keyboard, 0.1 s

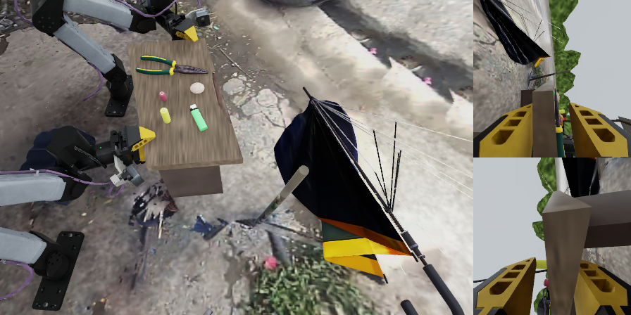R -232 622 440, 97 -4 25, 1 99 12, 42. L -145 595 765, 65 6 -76, -3 -99 -11, 42. Camera 843, -4 85 53, 100 4 0

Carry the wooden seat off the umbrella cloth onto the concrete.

R> x1
